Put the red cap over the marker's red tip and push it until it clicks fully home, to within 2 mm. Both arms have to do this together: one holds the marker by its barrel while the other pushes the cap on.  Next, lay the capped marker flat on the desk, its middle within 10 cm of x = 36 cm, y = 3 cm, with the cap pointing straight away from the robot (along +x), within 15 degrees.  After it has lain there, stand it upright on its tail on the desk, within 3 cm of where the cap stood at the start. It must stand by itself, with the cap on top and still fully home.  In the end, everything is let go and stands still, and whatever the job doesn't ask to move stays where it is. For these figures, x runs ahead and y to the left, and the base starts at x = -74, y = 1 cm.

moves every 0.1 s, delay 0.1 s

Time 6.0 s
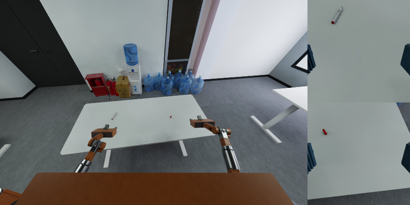C545 R600692384501567575600496502088e605655251 L405704371498567574600501501088e403657237 E500545

B519494495
B519494495
B518494496
B518495496
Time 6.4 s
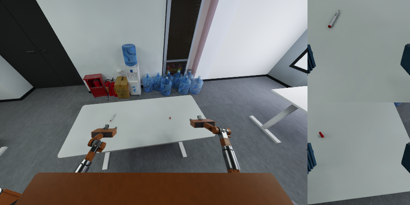C545 R596689387501567575600496502088e601652254 L401700374498567574600501501088e399654240 E500545

B518495496
B518495496
B518494495
B518494495
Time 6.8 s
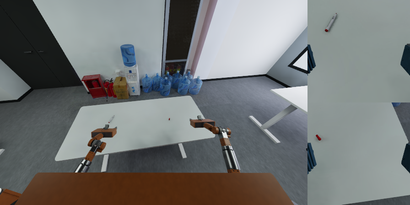C544 R599691387501567575600496503088e605653254 L404702373498567574600501502088e402656239 E500545

B518494496
B519494496
B519495496
B519495496
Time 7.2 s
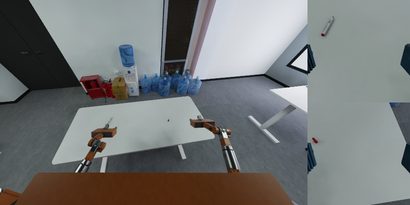C544 R592692388500567575600496503088e599655255 L397704373498567574600501502088e396657240 E500545

B518495496
B518494495
B518494495
B518494495
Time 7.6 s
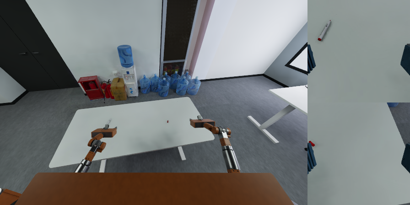C544 R600690385502567575600496501088e605653253 L405701374499567574600501500088e402655240 E500545

B518494496
B518494496
B518495496
B519495496
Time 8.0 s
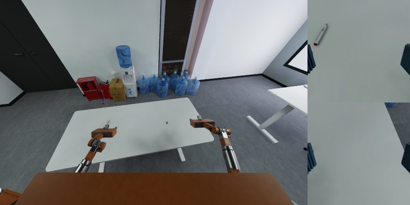C544 R595686386501567575600496502088e600649254 L400698374498567574600501501088e398651240 E500545

B519495496
B519494496
B518494495
B518494495
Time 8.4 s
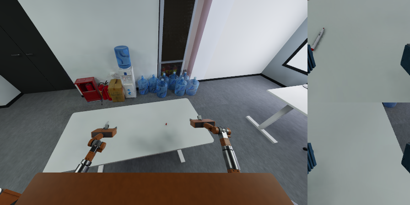C544 R595686386502567575600496501088e599649253 L400697374499567574600501500088e396651241 E500545

B518494495
B518495495
B519495496
B519495496
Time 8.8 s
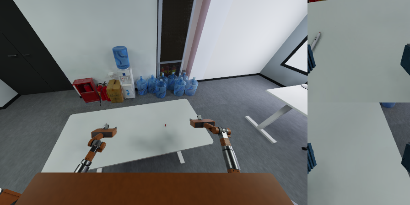C545 R597690385500567575600496503088e603653253 L402701371498567574600501502088e401655237 E500545

B519494496
B518494496
B518494496
B518494496
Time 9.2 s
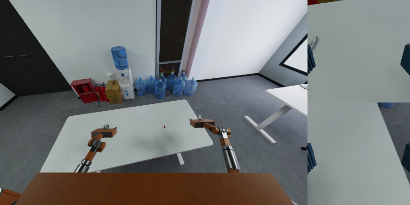C544 R599688388500567575600496504088e606651255 L404700371497567574600501503088e404653238 E500545

B518494496
B518494495
B518495495
B518495496
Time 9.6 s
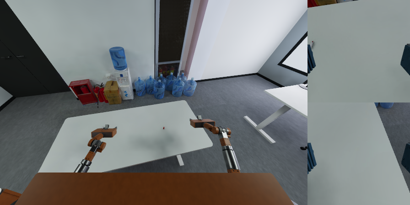C545 R591689388500567575600496503088e597652255 L396701373497567574600501502088e395654239 E500545

B519495496
B519495496
B519494496
B519494496
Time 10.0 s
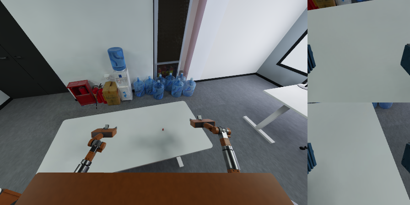C546 R595695382501567575600496502088e601658249 L401707369498567574600501501088e398660235 E500545

B518494495
B518494495
B518495495
B518495496
